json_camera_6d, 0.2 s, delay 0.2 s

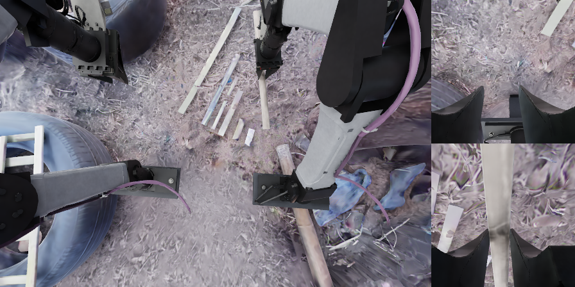R 169 -249 588, 4 3 100, 100 -4 -4, 23. L -264 -176 433, 6 -12 99, 100 7 -5, 41. Camera 639, -4 -16 -99
{"right": {"position": [0.169, -0.249, 0.588], "rotation": [-0.039, -0.999, 0.029, 0.998, -0.040, -0.044], "gripper": 0.023}, "left": {"position": [-0.264, -0.176, 0.433], "rotation": [0.058, -0.990, -0.126, 0.996, 0.065, -0.054], "gripper": 0.041}}

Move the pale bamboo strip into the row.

{"right": {"position": [0.142, -0.256, 0.584], "rotation": [0.042, -0.998, 0.038, 0.998, 0.039, -0.057], "gripper": 0.000}, "left": {"position": [-0.264, -0.176, 0.433], "rotation": [0.058, -0.991, -0.124, 0.996, 0.065, -0.054], "gripper": 0.041}}
